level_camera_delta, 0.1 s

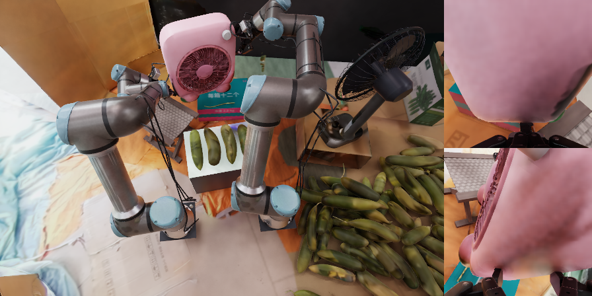R 39 761 963, -62 78 12, -37 -43 82, 62. L -280 941 827, 67 72 21, 35 -5 -94, 0. Camera 1249, -2 89 46, 100 2 0

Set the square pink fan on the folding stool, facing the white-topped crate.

R471502493499493501499 L486492479502494499501
